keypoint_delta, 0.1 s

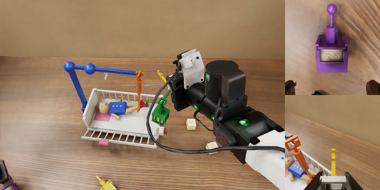R 67 420 373, -45 35 82, 87 0 48, 22. L -435 613 143, 1 100 -1, 79 0 61, 68. Camera 703, -3 80 61, 100 4 0

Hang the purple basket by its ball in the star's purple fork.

R500500500509500505490500494 L500502500503499503497499497
